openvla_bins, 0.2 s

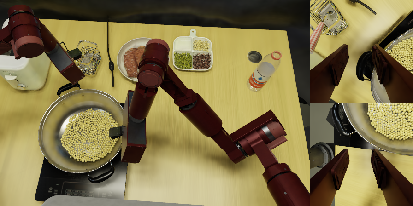R -83 128 733, -25 61 75, -4 -78 62, 31. L -260 -100 842, 10 30 95, 62 72 -29, 32. Camera 903, 0 -41 -91

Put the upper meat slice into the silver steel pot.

161 99 143 123 159 183 85 158 118 147 139 118 93 84
